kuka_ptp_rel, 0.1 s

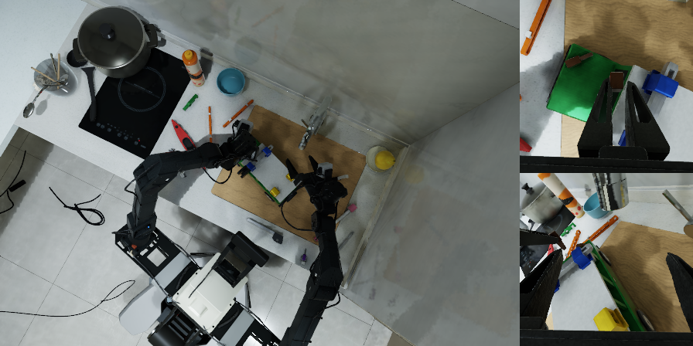R joints 35 121 -113 -9 27 6, 516 59 193, 40 89 -24, 71 -46 -52, 93. L joints -26 90 -84 20 27 -29, 455 232 175, 59 4 -80, 27 -95 15, 10. Camera 237 8 1458, 12 10 -99, 65 -76 1

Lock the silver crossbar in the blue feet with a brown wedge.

L: PTP_REL {A1 -1.25, A2 0.08, A3 1.00, A4 -2.67, A5 1.45, A6 3.77}
L: GRIP(0.0)
